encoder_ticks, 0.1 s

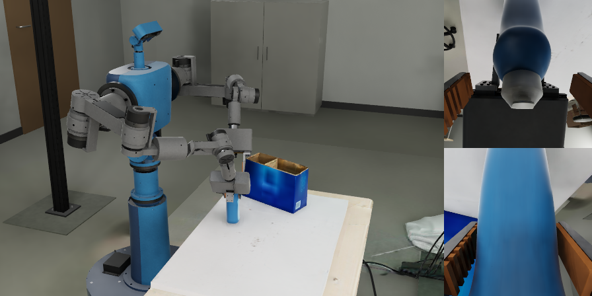R joints -13 70 -68 -63 -60 -66, 406 -86 108, -13 63 -77, -98 -20 0, 47. L joints -2 89 -64 82 -59 12, 393 -46 196, 16 -51 -85, 96 29 0, 68. Camera 943 -1677 908, -32 88 -34, 94 34 0
1897,2844,1280,1327,1364,1295,47,2031,3064,1323,2986,1378,2181,68

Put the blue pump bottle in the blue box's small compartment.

1894,2843,1275,1323,1365,1296,37,2068,3097,1363,3012,1398,2198,68
